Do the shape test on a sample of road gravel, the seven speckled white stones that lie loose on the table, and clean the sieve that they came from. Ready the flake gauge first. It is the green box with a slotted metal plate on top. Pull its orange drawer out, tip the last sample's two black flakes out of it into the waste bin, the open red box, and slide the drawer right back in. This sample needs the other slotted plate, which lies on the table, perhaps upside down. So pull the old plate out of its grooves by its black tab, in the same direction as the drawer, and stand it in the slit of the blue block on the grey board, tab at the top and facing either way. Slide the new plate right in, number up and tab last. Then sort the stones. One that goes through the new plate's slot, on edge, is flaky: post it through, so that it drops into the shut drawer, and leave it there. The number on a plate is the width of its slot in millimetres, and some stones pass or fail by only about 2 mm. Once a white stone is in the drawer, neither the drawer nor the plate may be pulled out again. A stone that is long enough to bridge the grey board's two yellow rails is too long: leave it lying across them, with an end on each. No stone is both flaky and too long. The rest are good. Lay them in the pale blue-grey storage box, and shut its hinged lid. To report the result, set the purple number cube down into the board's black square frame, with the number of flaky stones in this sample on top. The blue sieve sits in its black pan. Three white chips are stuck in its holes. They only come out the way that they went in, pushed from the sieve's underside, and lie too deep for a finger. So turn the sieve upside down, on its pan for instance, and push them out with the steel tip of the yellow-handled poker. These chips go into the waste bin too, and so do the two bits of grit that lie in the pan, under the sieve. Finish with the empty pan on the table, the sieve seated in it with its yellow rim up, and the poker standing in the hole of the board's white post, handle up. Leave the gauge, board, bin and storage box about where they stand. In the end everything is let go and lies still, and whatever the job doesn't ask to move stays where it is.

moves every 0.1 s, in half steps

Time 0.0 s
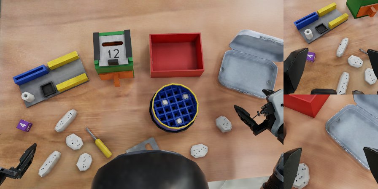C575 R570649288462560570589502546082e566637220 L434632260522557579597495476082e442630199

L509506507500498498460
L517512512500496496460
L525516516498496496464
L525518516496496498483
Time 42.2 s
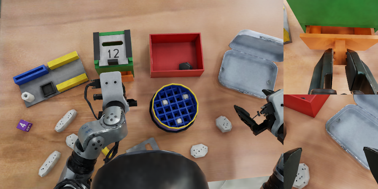C575 R570649288462560570589502546082e566637220 L484662301495564577599496510015e461644233

hold
L500500504
L499500506
L499500506
L499500508
L499500508
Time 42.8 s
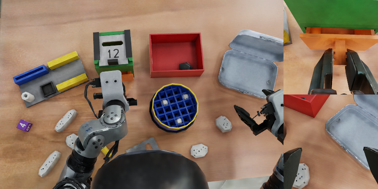C575 R570649288462560570589502546082e566637220 L484662302495564577599497510015e461644234

L497500510
L500500500
L500500500
hold
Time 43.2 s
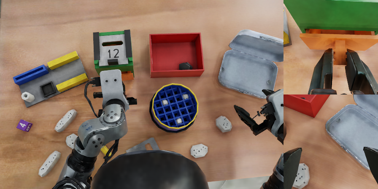C575 R570649288462560570589502546082e566637220 L483662303495564577599496510015e461644234

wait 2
L500500504
L499500506
L499500508
L499500510
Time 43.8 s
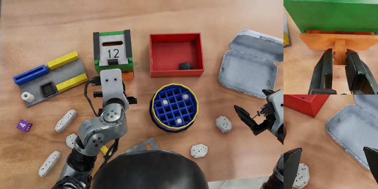C575 R570649288462560570589502546082e566637220 L483662303495564577599497510015e461644234

L499502510500502500490
L499502510
L499502510
L499502508
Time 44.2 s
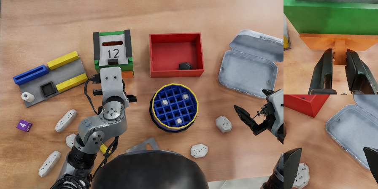C575 R570649288462560570589502546082e566637220 L483662304495564577600497509015e461644235

L500500500
L500500500
L500498498
hold
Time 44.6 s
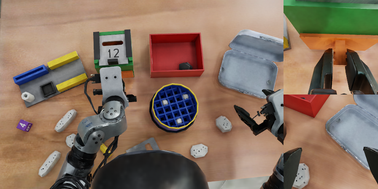C575 R570649288462560570589502546082e566637220 L483662304495564577600497509015e461644235

hold
hold
hold
L500498504
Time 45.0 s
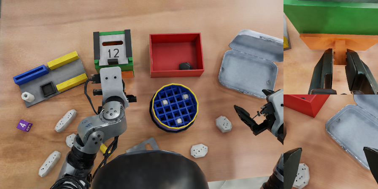C575 R570649288462560570589502546082e566637220 L483662304495564577600497509015e461644235

L499498506
L499500508
L499498508
L499498506
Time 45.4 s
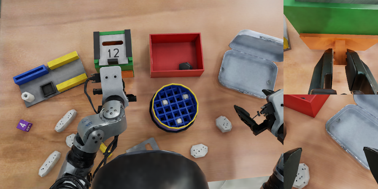C575 R570649288462560570589502546082e566637220 L483662305495564577600497509015e461643236

L500500500
hold
hold
hold
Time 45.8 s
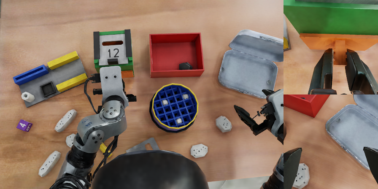C575 R570649288462560570589502546082e566637220 L483662305495564577600497509015e461643236

hold
L500500498
L501500494
L501500494
L501500494
L501500494
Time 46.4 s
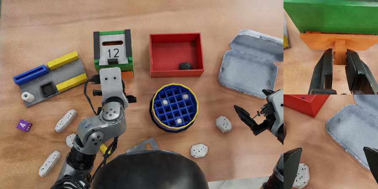C575 R570649288462560570589502546082e566637220 L483662304496564577600496509015e461644235

L501500492
L501498492
L500498496
hold
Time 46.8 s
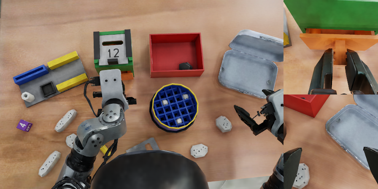C575 R570649288462560570589502546082e566637220 L483662303496564577600496509015e461644234

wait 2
L502500502
L501500506
L499500508
L497500506
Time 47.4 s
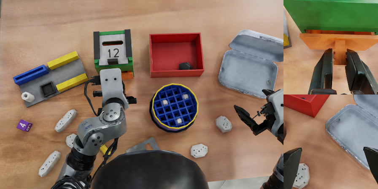C575 R570649288462560570589502546082e566637220 L483662303495564577600497509015e461644235

L497500508
L497500510500502500490
L497500512
L497502510
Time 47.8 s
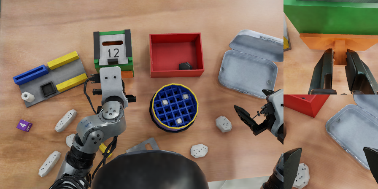C575 R570649288462560570589502546082e566637220 L483662305496564577600497508015e460643236

L497502510
L497502508
L500500500
L500500500
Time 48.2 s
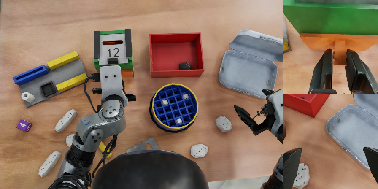C575 R570649288462560570589502546082e566637220 L483662305496564577600497508015e460643236

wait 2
L500500504
L499500506
L497502508
L500500500
L500500500
L500498498
hold
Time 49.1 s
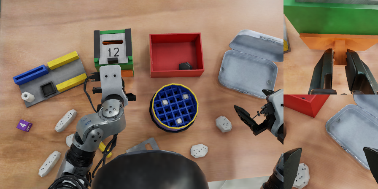C575 R570649288462560570589502546082e566637220 L483662305496564577600497507015e460643236

L500498496
L501498494
L501498494
L501498494
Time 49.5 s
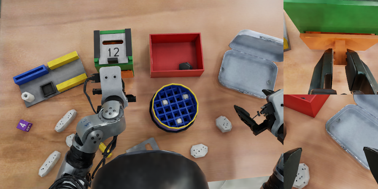C575 R570649288462560570589502546082e566637220 L483662304496564577600497507015e460643236

L501498494
L501498492
L501498494
L500498496
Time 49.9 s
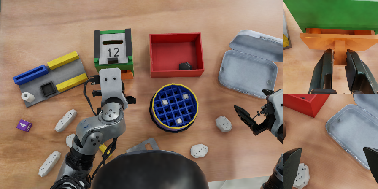C575 R570649288462560570589502546082e566637220 L483662303496564577600497507015e460644235

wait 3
L500498502
L499500506
L499500508
L497500508
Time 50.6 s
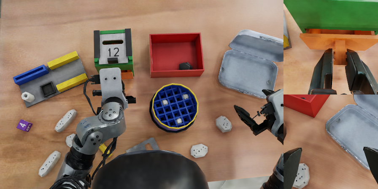C575 R570649288462560570589502546082e566637220 L483662304496564577600497507015e460643235

L497500508502502500490
L497500510
L497500510
L499500510
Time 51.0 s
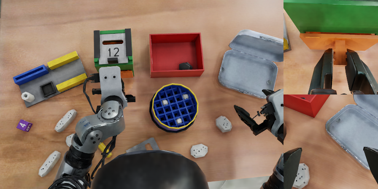C575 R570649288462560570589502546082e566637220 L483662305497564577600497507015e460643236

L497502510
L497502510
L497502506
L500500500
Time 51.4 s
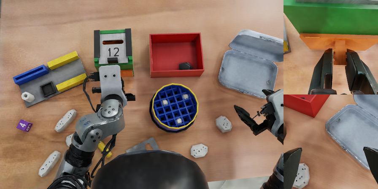C575 R570649288462560570589502546082e566637220 L483662306497564577600497506015e460643236

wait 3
L500500504
L499502506
L497502508498500498490
L497502510
L500500500500500500490
L500500500
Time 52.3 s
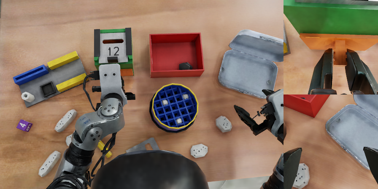C575 R570649288462560570589502546082e566637220 L483662306497564577600496506015e460643237

hold
hold
hold
L500500500500500500518
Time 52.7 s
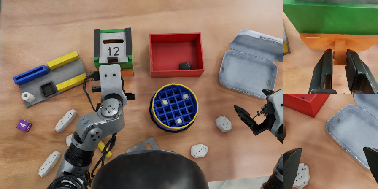C575 R570649288462560570589502546082e566637220 L483662306497564577600497506016e460643236

L500500500500500500518
L499492490500500500515
L500482480
L499468466500502498511
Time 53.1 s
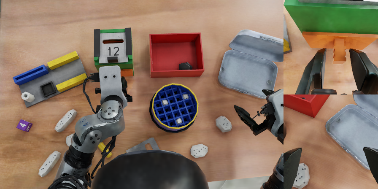C575 R570649288462560570589502546082e566637220 L483660304497563578600497506034e460643236

L498456460502504496511
L498434480514508497507
L495418506526510498500
L497414534532502501500
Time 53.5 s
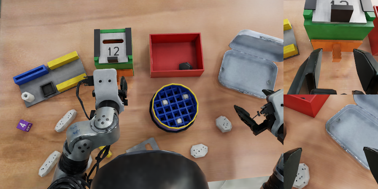C575 R570649288462560570589502546082e566637220 L483648302501555584600495502042e459643236

L499416550532492501500
L500448538520492502500
L494482518508494503500
L494504501
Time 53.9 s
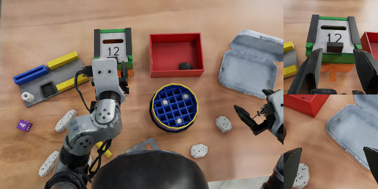C575 R570649288462560570589502546082e566637220 L483639308499544590600494504042e460641241

L494502501
L496504500
L496504500
hold
hold
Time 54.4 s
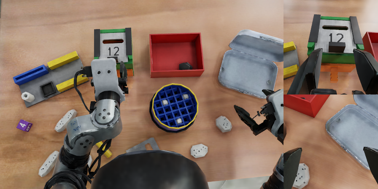C575 R570649288462560570589502546082e566637220 L483639308498545589600495505042e460641240

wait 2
L499506508
L499510514
L498516522498498502500
L498516526
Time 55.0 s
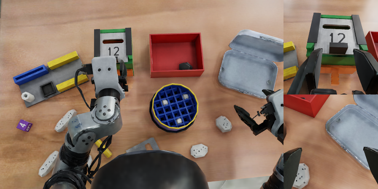C575 R570649288462560570589502546082e566637220 L482642310497546589600496506042e459641241

L498514526
L500514524
L500506516502500500460
L499500508502500500460
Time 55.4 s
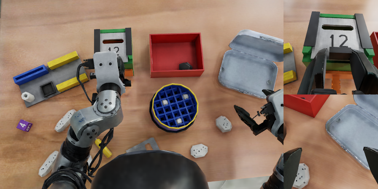C575 R570649288462560570589502546082e566637220 L482644313497546589600496506028e459641242

L500496502502500500472
L500496502502500500475
L500496502502500500475
L500496502502500500475
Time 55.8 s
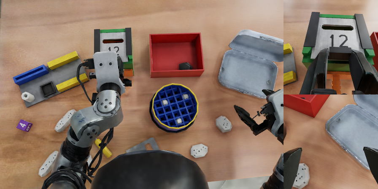C575 R570649288462560570589502546082e566637220 L482644313497546589600496506026e459641242

L501496494
L501496488
L502496476
L505498470
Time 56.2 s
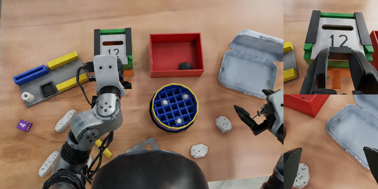C575 R570649288462560570589502546082e566637220 L482644311497545589600496506026e459641240

L505498466
L505496468
L504496478
L504498478
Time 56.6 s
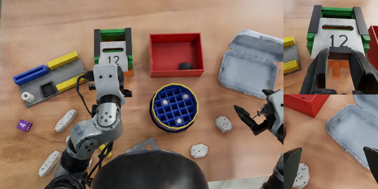C575 R570649288462560570589502546082e566637220 L482644306496545589600497506026e459643237

L504498478
L504498478
L504498478
L504498480
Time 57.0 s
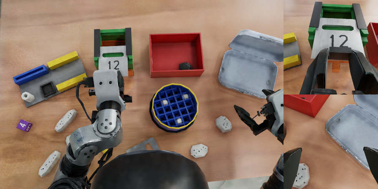C575 R570649288462560570589502546082e566637220 L483644303496545589600496506026e459643234

L504498480
L504498482
L504498484
L503498486
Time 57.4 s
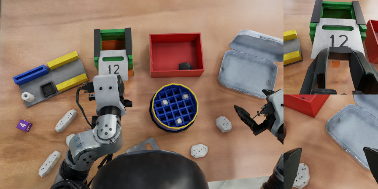C575 R570649288462560570589502546082e566637220 L483644300496545589600496506026e459644232

L503498486
L503498486
L503498488
L503498488
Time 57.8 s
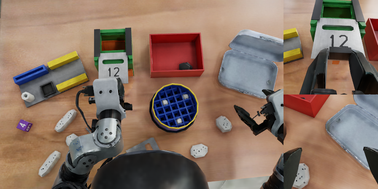C575 R570649288462560570589502546082e566637220 L483644299496545589600497506026e458644231

L503498490
L503498490
L505498490
L503498490
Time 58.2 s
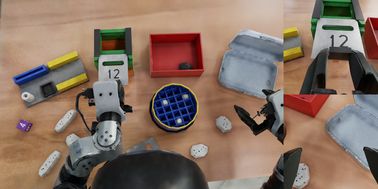C575 R570649288462560570589502546082e566637220 L483644297496545589600497506026e458644230

L503500490
L505500490
L505500488
L503502488
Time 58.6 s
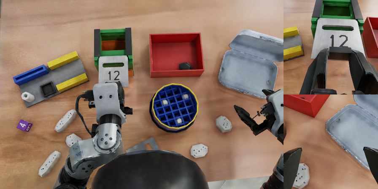C575 R570649288462560570589502546082e566637220 L483644296496545589600496506026e458644229

L503502488
L503502492
L503500494
L502502496
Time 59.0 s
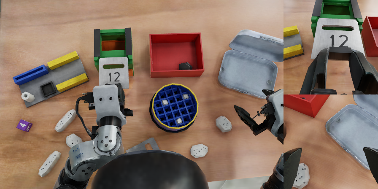C575 R570649288462560570589502546082e566637220 L483644295497544589600496506026e458645228

L502502496
L502504496
L502504496
L502502498
hold
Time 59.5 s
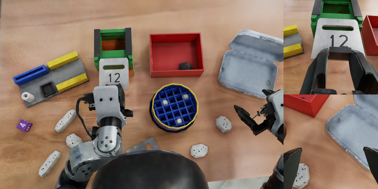C575 R570649288462560570589502546082e566637220 L483644295497545589600496506026e458645228

hold
L497490490502502496490
L494478481509504493490
L483478490517508488490
L477480508526510484490
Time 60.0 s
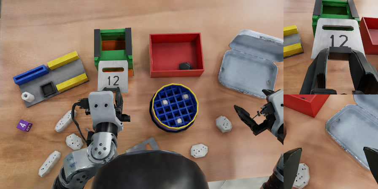C575 R570649288462560570589502546082e566637220 L482642292502541591600491501026e455644223

L470482519527506487490
L472478521533506491490
L470482521536506497490
L470484517534504501490
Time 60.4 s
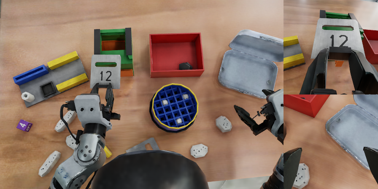C575 R570649288462560570589502546082e566637220 L477641295508525596599487495026e449641214

L472480517535504507490
L470480517539504512490e486488477
L475486512531502511490
L475486512531504513490
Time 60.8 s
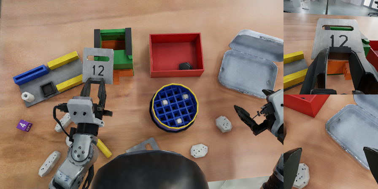C575 R570649288462560570589502546082e566637220 L473639298510507599599493491026e448639210

L475486512533504515490
L475490510527502515490
L471488509528502519490
L471486509530504523490
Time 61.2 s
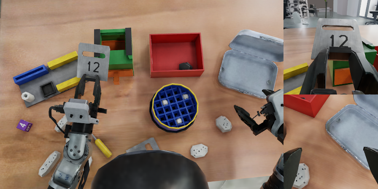C575 R570649288462560570589502546082e566637220 L470638299512492599599503488026e448639210

L473490507524502518490
L473488507526504523490
L471486509527504529490
L467486513531504537490
